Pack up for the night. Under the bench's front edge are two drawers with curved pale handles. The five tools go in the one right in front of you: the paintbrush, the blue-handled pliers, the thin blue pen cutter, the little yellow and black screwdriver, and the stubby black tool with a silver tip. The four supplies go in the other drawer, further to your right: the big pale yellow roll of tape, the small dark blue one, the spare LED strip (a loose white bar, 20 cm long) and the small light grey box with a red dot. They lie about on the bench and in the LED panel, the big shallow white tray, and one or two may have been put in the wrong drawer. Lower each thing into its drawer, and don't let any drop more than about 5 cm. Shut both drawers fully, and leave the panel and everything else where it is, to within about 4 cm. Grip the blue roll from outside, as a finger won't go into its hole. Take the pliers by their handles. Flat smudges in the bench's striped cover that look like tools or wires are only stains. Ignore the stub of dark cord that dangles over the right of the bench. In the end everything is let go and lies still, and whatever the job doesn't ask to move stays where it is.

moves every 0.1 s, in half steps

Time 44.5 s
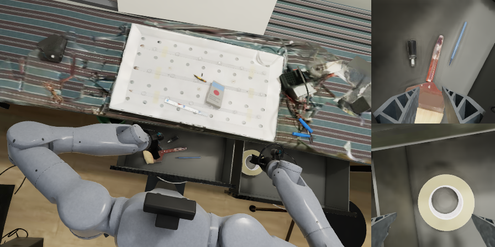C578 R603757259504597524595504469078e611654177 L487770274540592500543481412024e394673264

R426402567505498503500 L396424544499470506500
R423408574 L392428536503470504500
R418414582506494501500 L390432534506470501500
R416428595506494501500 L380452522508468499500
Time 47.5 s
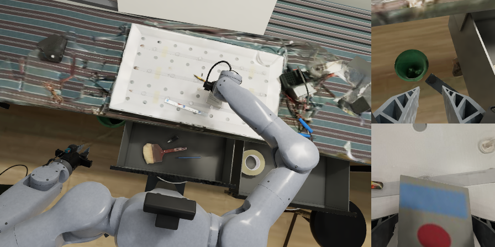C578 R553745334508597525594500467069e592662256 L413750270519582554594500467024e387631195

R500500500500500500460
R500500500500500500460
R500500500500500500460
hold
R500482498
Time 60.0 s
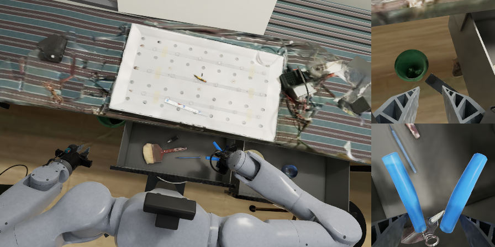C578 R559768261490598516545490589052e615663207 L413750270519582554594500467024e387631195

R478636477480480475490
R489632482482484475490
R489626484482484477490
R494604487487488484490e449558583
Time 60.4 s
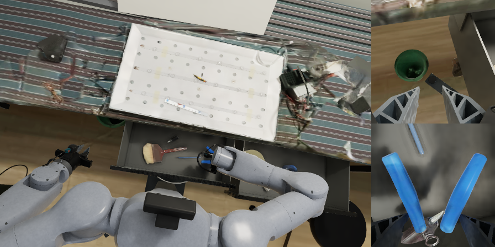C578 R559793259507600504535494594052e607677229 L413750270519582554594500467024e387631195

R492584491492494491490e456542562
R500562498497496494490
R498550498
R497528494498500500524
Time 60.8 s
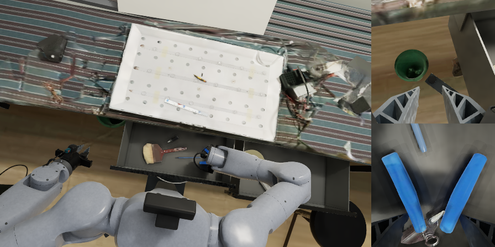C578 R559805259510599502533495594054e601683236 L413750270519582554594500467024e387631195

R497510494500500500524
R499502496500500500520e496494513
R499502496e496494513
R499498504
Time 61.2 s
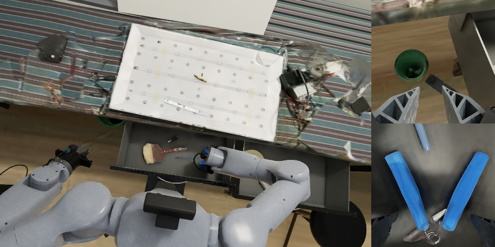C578 R559806258510599502533495594075e601683238 L413750270519582554594500467024e387631195

hold
R501502496
hold
hold
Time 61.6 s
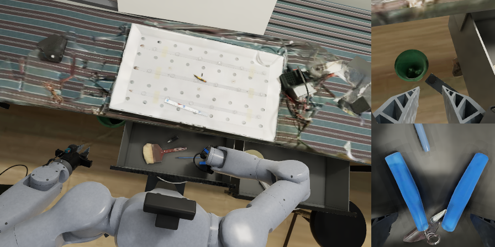C578 R558806258510599502533495594075e601683238 L413750270519582554594500467024e387631195

hold
hold
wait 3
R498478500
R496458499
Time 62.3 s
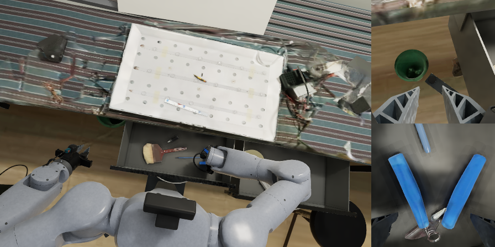C578 R558804258510599502532495594075e601682238 L413750270519582554594500467024e387631195

R490422504501498508500
R487398508504494513500
R489374518509494515460e541404469
R485364521507494519460e538398459
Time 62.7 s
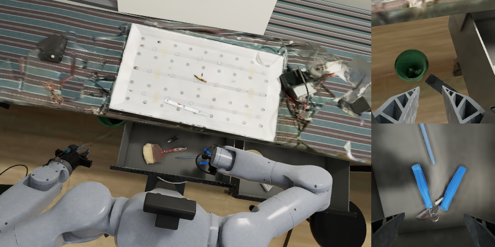C578 R554782258500600503529497596052e609667232 L413750270519582554594500467024e387631195

R479356534509492519468
R480358540511494516486
R475362545511496514495
R474364551511498514500
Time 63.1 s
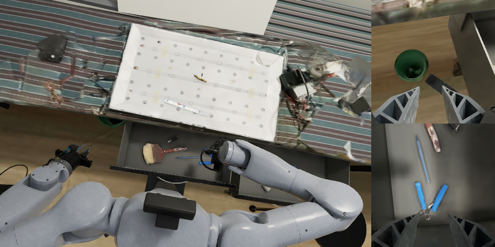C578 R548754264487599507524497597029e613652223 L413750270519582554594500467024e387631195

R473374569510502513500
R476388585508504511500
R480418611508506509500e478452552
R481444629507510505500e466452579
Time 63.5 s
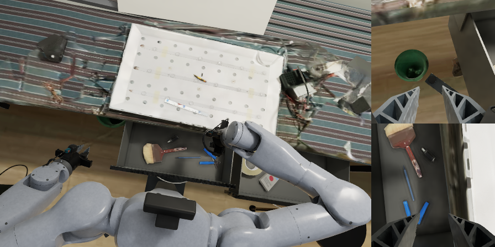C578 R543734282478597511530496595029e611644226 L413750270519582554594500467024e387631195

R487468640504510501500
R483482641500510502500
R484498638498512500500
R482504639498512502500
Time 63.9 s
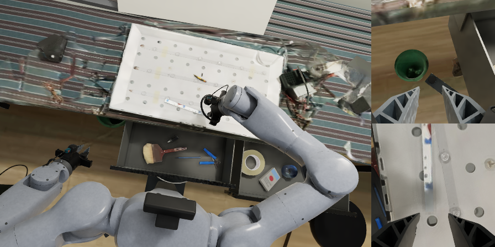C578 R541731311478597514538496592029e600641245 L413750270519582554594500467024e387631195

R480510637496512503500
R482514637496512501500e406512595
R480518623496512501500e404520583
R484520610498512498500
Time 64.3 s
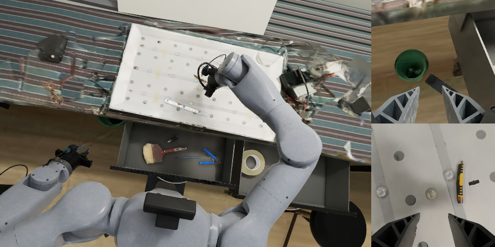C578 R538732336477596514546499589029e585643261 L413750270519582554594500467024e387631195

R485520580498510500500
R486520553498508500500
R492514524
R495508505
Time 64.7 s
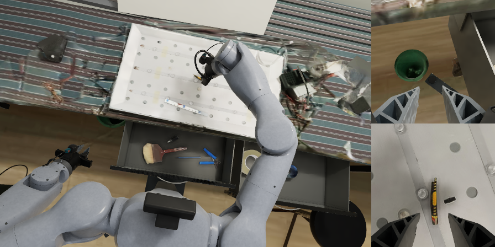C578 R536734348478596514551499586029e573648269 L413750270519582554594500467024e387631195

R498504498
R499504496
R499504496
R499504496
hold
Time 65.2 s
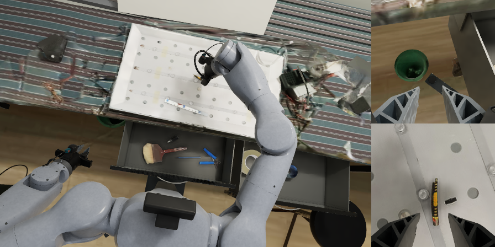C578 R536735348478597514551499586029e572649269 L413750270519582554594500467024e387631195

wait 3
R495516505498496500500
R489534510498492500500
R487546510
R487548506
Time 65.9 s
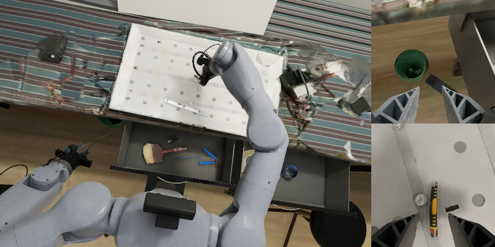C578 R534741350477596512549501587029e568653271 L413750270519582554594500467024e387631195

R490540504
R492532503
R494520503
R496514503
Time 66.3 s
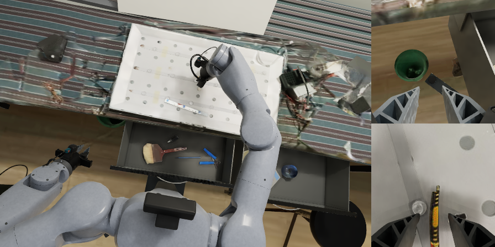C578 R533747350477597512549501587029e566657272 L413750270519582554594500467024e387631195

R498506502
R500506498
R500504498
R500504498
R500506498
R500506498
R500504498
R500504498
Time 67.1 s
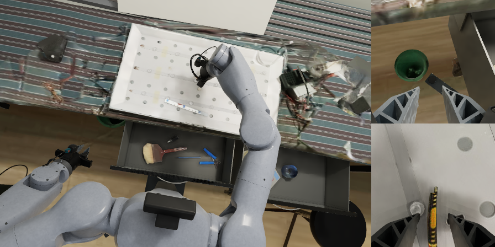C578 R533747350477596512549501587029e565658272 L413750270519582554594500467024e387631195

R500504498500500498472
R500504498500500498472
R500504498500500498486
R502498500502500500493
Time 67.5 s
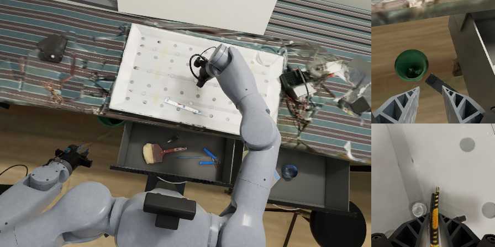C578 R533747350477597512548500588008e566657272 L413750270519582554594500467024e387631195

R502498500500500500494
R502498500500500500494
R504480501
R504462499
